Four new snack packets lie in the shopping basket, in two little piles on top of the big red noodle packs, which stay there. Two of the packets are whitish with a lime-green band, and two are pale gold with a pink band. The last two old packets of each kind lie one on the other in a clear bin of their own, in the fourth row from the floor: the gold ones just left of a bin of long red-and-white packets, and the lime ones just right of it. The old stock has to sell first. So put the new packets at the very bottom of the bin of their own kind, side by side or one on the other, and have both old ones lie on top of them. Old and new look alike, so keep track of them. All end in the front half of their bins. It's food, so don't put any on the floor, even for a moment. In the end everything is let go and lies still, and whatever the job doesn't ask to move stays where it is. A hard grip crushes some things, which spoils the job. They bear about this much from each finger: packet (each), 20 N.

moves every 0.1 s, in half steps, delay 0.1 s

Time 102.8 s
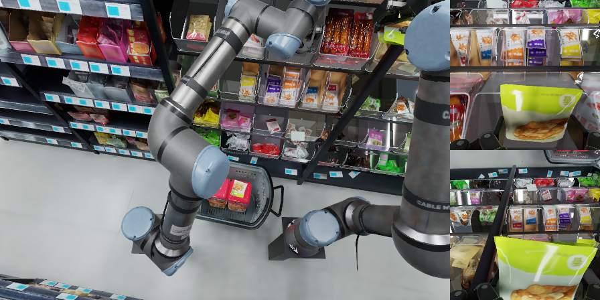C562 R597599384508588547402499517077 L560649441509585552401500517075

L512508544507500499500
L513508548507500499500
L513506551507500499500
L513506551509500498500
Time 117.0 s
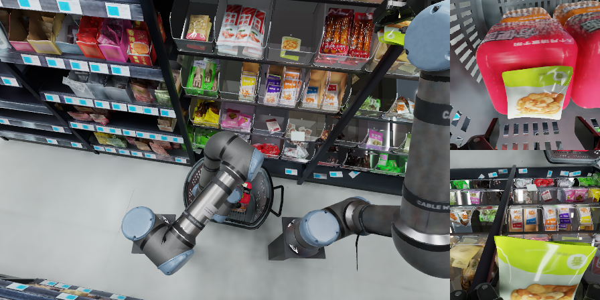C562 R597599384508588547402499517077 L517856380514588546405499530088

L500524500
L500524500
L500522500
L500520500
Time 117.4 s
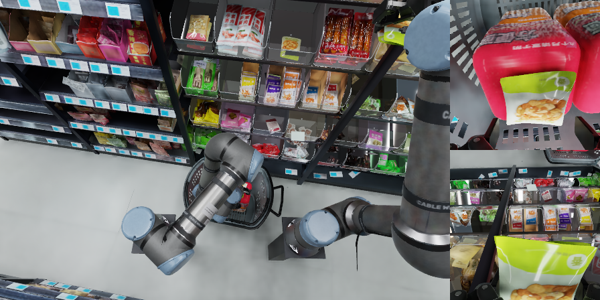C562 R597599384508588547402499517077 L517859380514588546405499531088

L500518500
L500518500
L500516500
L500514500
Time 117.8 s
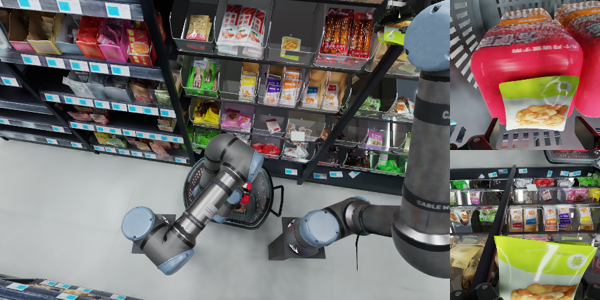C562 R597599384508588547402499517077 L517861380514588546405499531088

L500514500
L500512500
L500512500
L500512500
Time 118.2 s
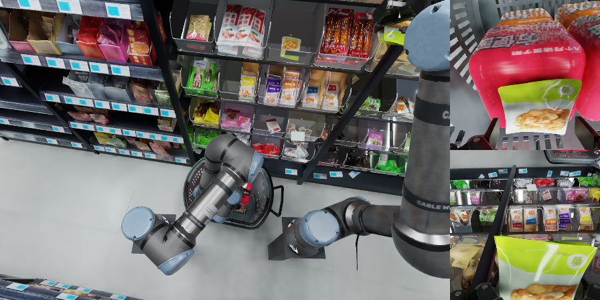C562 R597599384508588547402499517077 L517862380514588546405499531088

L500512500
L499512498
L499510498
L499510498
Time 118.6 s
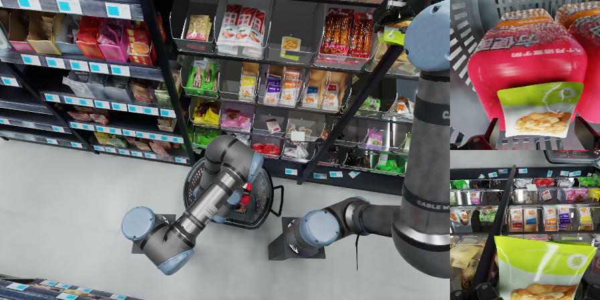C562 R597599384508588547402499517077 L517863380514588546405499531088

L500510500
L500510500
L500508500
L500506500
